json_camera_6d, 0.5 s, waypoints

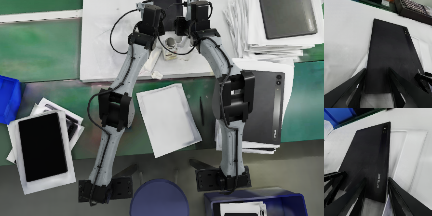R 81 -371 807, -33 -56 76, 94 -12 32, 46. L -38 -369 807, 6 -63 77, 97 -15 -20, 48. Camera 766, 0 -20 -98
{"right": {"position": [0.081, -0.371, 0.807], "rotation": [0.090, -0.819, -0.567, 0.940, -0.119, 0.320], "gripper": 0.046}, "left": {"position": [-0.038, -0.369, 0.807], "rotation": [-0.238, -0.760, -0.605, 0.969, -0.149, -0.195], "gripper": 0.048}}

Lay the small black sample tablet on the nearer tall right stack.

{"right": {"position": [0.103, -0.370, 0.818], "rotation": [0.093, -0.817, -0.569, 0.960, -0.078, 0.269], "gripper": 0.045}, "left": {"position": [-0.003, -0.356, 0.820], "rotation": [-0.267, -0.774, -0.574, 0.961, -0.166, -0.222], "gripper": 0.047}}
